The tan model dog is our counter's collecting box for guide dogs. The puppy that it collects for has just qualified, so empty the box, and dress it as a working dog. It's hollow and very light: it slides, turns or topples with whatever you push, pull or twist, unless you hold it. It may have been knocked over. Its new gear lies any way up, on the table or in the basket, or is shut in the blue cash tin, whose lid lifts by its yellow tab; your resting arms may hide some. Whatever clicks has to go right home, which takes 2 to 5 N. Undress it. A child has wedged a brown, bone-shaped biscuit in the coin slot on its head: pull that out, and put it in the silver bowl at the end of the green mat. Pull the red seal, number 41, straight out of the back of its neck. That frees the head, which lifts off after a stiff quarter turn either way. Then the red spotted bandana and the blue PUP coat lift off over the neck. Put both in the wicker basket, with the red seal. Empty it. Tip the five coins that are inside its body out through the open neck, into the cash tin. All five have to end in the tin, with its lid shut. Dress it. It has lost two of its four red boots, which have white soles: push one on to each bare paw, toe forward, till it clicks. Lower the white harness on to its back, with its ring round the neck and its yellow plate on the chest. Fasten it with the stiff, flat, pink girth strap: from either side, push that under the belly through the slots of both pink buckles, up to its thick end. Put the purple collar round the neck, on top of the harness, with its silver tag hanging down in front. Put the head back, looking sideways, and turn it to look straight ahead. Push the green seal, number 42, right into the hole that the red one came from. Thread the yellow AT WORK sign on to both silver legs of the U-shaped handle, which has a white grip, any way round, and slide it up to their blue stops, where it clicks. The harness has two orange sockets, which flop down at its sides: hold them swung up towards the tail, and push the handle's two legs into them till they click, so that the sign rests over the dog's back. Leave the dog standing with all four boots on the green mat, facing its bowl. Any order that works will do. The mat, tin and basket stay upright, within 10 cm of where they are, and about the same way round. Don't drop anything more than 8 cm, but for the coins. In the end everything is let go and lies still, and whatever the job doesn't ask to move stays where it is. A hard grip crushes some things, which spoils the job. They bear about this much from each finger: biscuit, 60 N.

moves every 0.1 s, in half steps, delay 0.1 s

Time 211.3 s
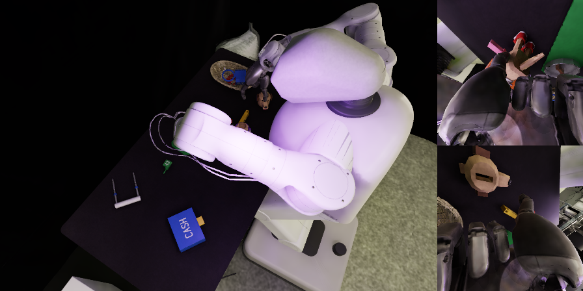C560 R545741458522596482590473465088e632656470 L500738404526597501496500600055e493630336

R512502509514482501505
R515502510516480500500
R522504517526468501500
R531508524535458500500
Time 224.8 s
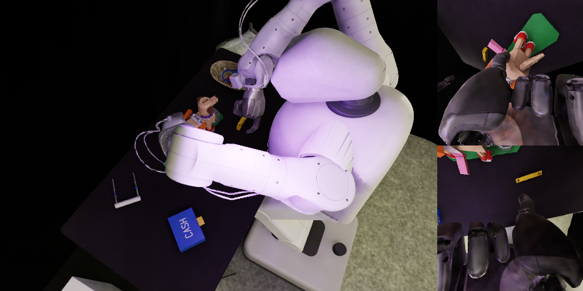C560 R525711405464592517498481598085e578599440 L466727402518596520426500567055e489626319

L471514501502480499490
L484524496500490500490
L490532492
L497520495
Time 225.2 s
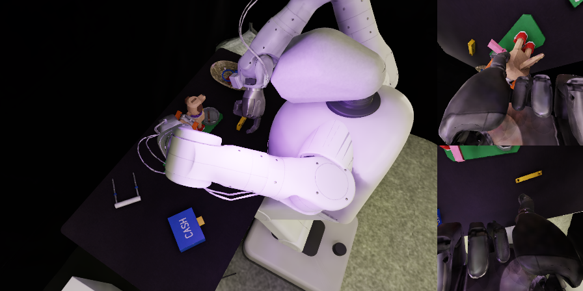C560 R526711405464592517498481598085e578599440 L461732401517596521420501560055e489629319

L500504500
hold
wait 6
L502510499502500499490
L502520499
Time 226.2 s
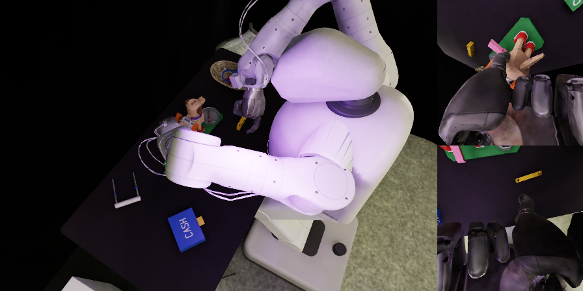C560 R526711405464592517498481598085e578599440 L461734401517596522421500561055e488631320

L502520499
L500514500
L500506500
hold
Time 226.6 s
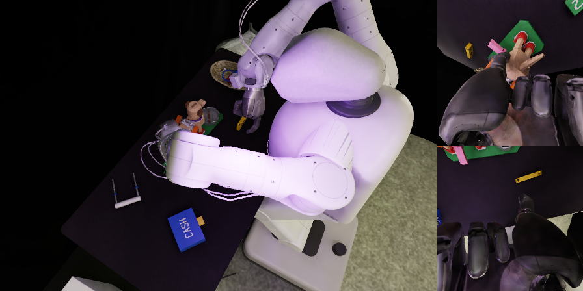C560 R526711405464592517498481598085e578599440 L461737401517596522421501561055e488633321

hold
hold
L500500500502500499530
L500500500502500499530
L499502498500498500518
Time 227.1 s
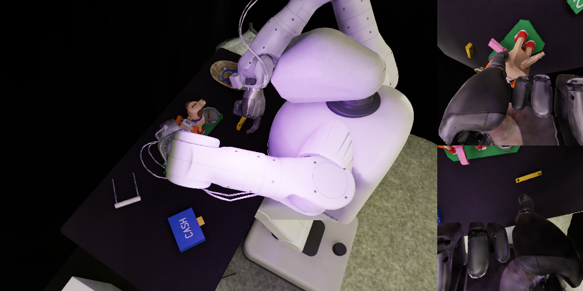C560 R526711405464592517498481598085e578599440 L461737401518596523421500561078e488633320

hold
hold
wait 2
L497480495
L492460491
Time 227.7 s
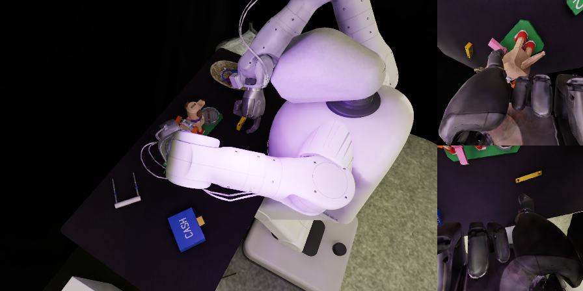C560 R526711405464592517498481598085e578599440 L461735400518596523420500560080e488632319

L488458488498500501500
L489464486497500502500
L489490481489500509500
L486514480481500516500
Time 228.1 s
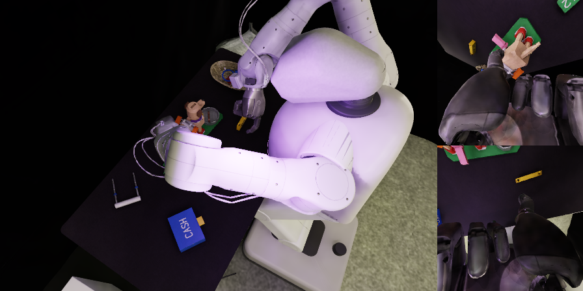C560 R526711405464592517498481598085e578599440 L459729397514597519420500560080e489627318

L491516485482500513496
L493512488487500510500
L492516486487500510500
L491518485484500512500
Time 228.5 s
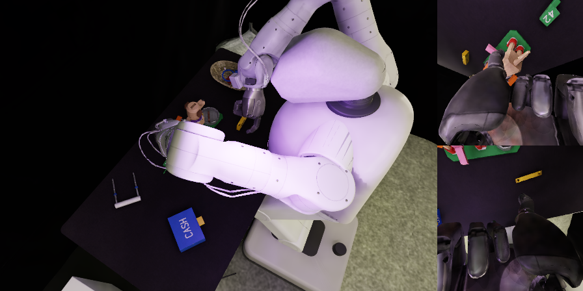C560 R526711405464592517498481598085e578599440 L457732394506600508420500560078e490625321

L492516486486500511494
L491514489489500509494
L491514489489500509493
L493514488487502510495
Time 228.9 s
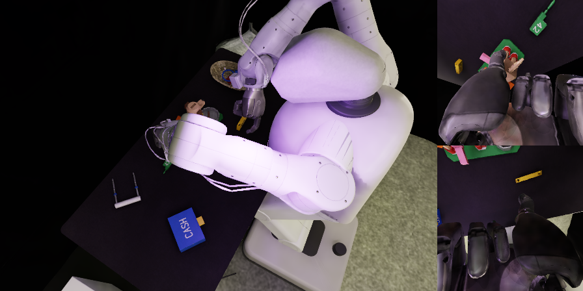C560 R526711405464592517498481598085e578599440 L455736391498600498420500560069e491625326

L492516486486502511500
L491518485484500512500
L492516486486500511493
L494512490489500509493
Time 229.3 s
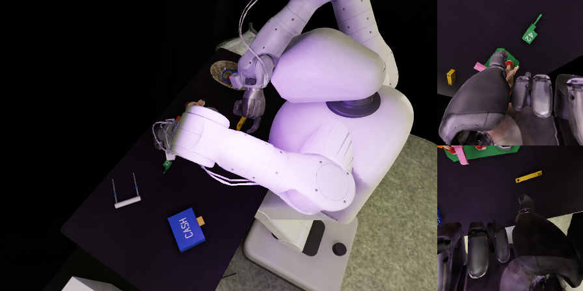C560 R526711405464592517498481598085e578599440 L453739388490599487420500561062e492625330

L493514488487500510500
L491518485486500511500
L492516486486500511494
L493514488487500510494
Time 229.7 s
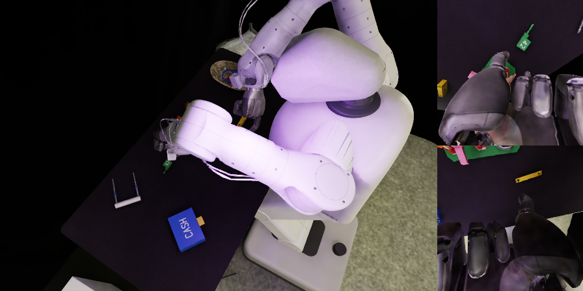C560 R526711405464592517498481598085e578599440 L451742386482596478420499560056e494627335

L487522482483500515500
L483528475475500520500
L488524479477500516500e516522542
L491520485482500513500
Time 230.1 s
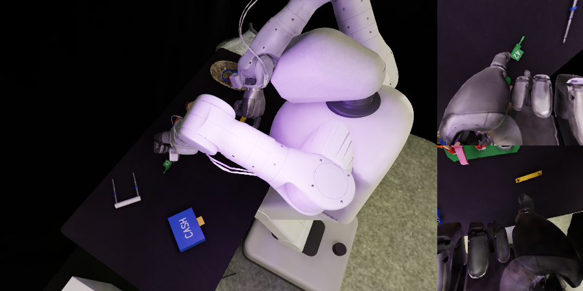C560 R526711405464592517498481598085e578599440 L448747381472589464420499560053e496630341

L495510491491500508500
hold
hold
hold
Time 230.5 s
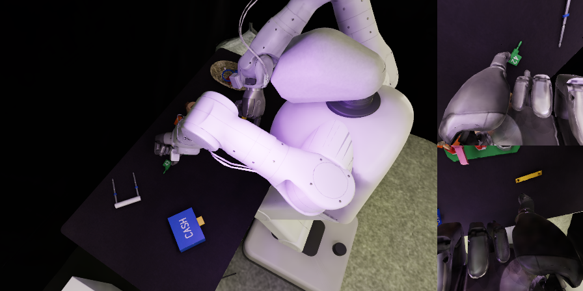C560 R526711405464592517498481598085e578599440 L448749380469586460420499560053e497633345

L499516498
L500534500503502501500
L500534500
L503530498
L506524499499500498488
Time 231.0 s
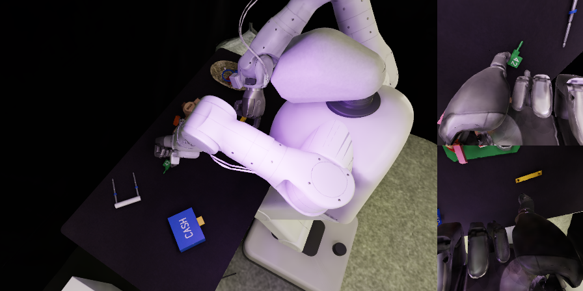C560 R526711405464592517498481598085e578599440 L447755380468587462421497561053e496637345

L504516500499500498488
L503508501
hold
L500502500500500500470
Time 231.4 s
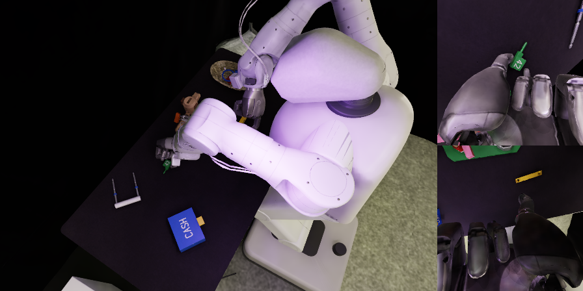C560 R526711405464592517498481598085e578599440 L447757380468587461421498561040e496640345

L500500500500500500470
L502500499500500500491
hold
hold
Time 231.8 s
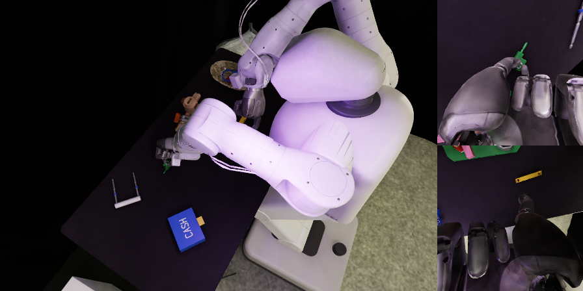C560 R526711405464592517498481598085e578599440 L448757380468587461421498561008e496640345

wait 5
L500500500500500500540
L500500500500500500540
L500480500500500500522
L500462500500500500507
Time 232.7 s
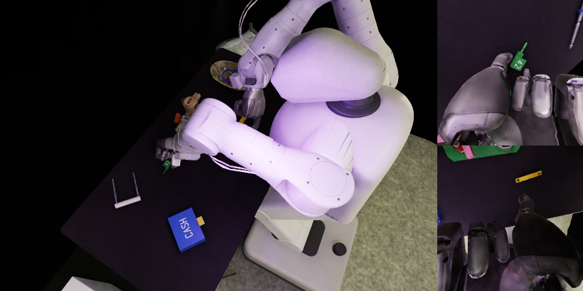C560 R526711405464592517498481598085e578599440 L448755380468587461421498561048e496638345

L498458501
L500462500
L500480500
L500496500
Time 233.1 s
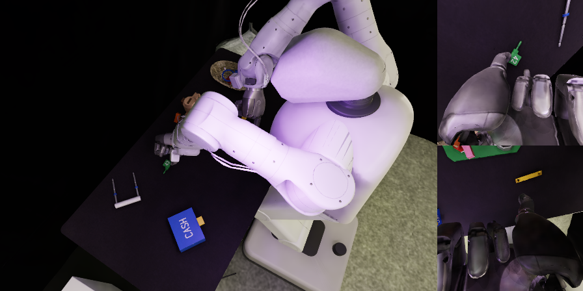C560 R526711405464592517498481598085e578599440 L447748380468587461421498561050e496632344

hold
hold
L501500497507498489500
L498500497515494479500
L495500496528490474500
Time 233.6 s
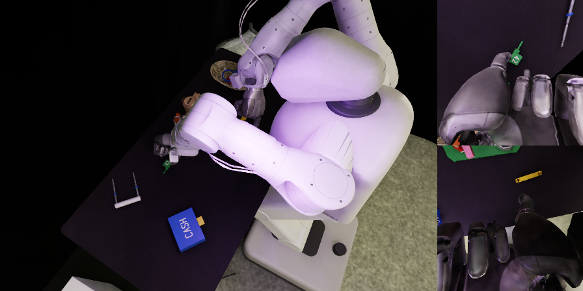C560 R526711405464592517498481598085e578599440 L448748380476591466419501559050e494632339

L497502495539488467500
L495502491542486468500
L495502491545486471500
L496502493544488476500
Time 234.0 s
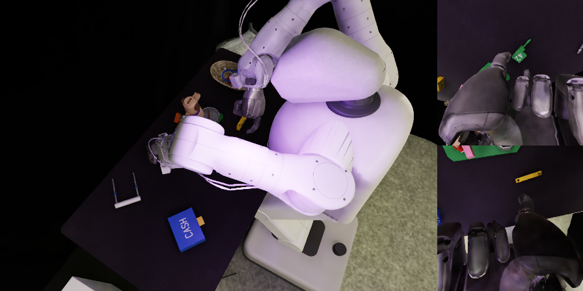C560 R526711405464592517498481598085e578599440 L447749379501600496415503552050e489634325

L496502493541490483500
L497502495531492489500
L497502495524492493500
L499500498514496496500
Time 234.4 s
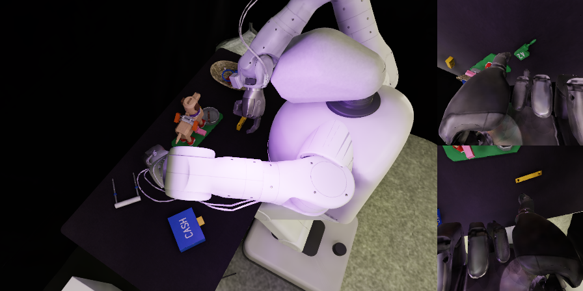C560 R526711405464592517498481598085e578599440 L447749378511597521412499547050e486639313

hold
hold
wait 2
L500514504496498505500
L501530509493494511500
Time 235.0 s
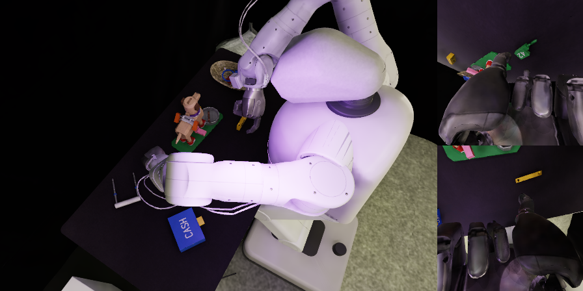C560 R526711405464592517498481598085e578599440 L446750378509597522411498546050e486641313

L503534510495498508500
L504530507
L503520505500500500488
L503514505500500500488
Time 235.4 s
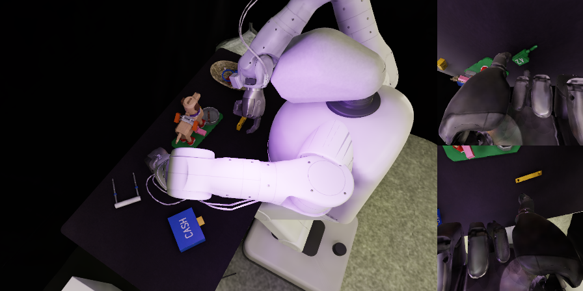C560 R526711405464592517498481598085e578599440 L447756380506598520411496545046e486645317

L502508503
hold
L500500500500500500471
L500500500500500500471
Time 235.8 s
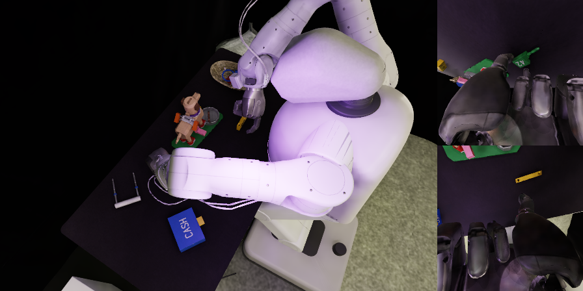C560 R526711405464592517498481598085e578599440 L447757380506598520411496545020e486646317

L500500500500500500492
hold
hold
hold
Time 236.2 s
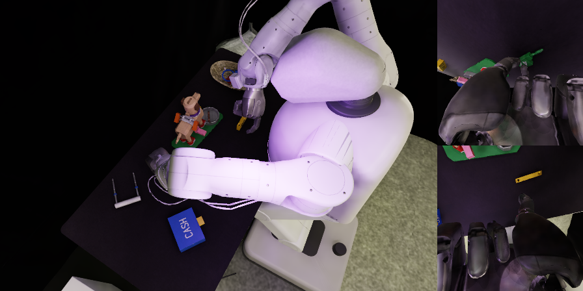C560 R526711405464592517498481598085e578599440 L447757380506598520411496545009e486646317

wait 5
L500500500500500500540
L500500500500500500540
L500500500500500500522
L500500500499500498507
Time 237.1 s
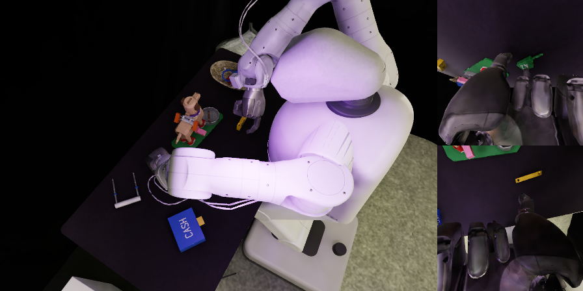C560 R526711405464592517498481598085e578599440 L447757380506598520411496545048e486646317

L502502499
L501502497
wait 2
L499484494
L497464490
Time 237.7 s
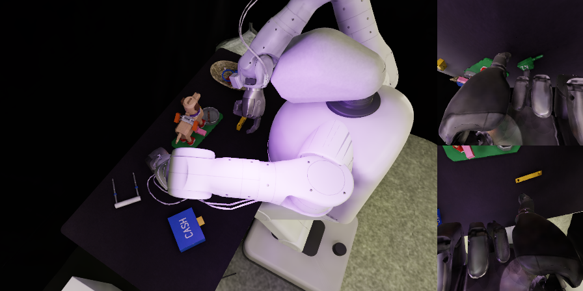C560 R526711405464592517498481598085e578599440 L447756379507598519411497545050e486644316

L493458492
L495462491
L497480495
L497496499
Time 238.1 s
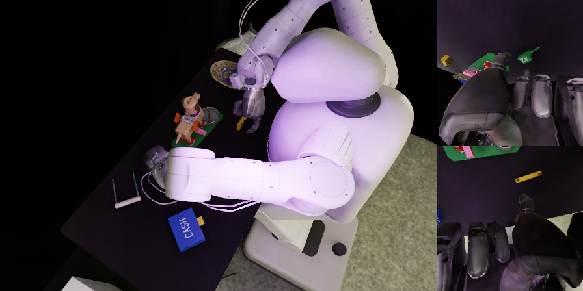C560 R526711405464592517498481598085e578599440 L446749378506598520411497545050e486639314

hold
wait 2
L499500503498514508500
L496500505495530515500
L493498509492544519500
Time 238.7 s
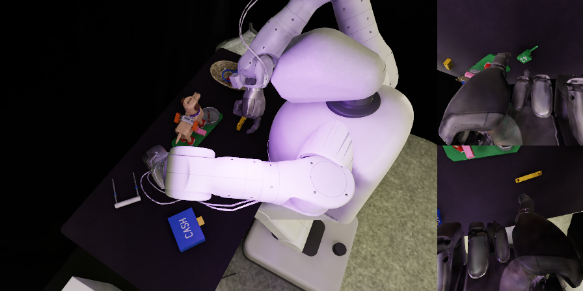C560 R526711405464592517498481598085e578599440 L446749378503599517417493555050e487639315

L490498511492552521500
L490500511492552521500
L493502509489552521500
L493500509489552521500
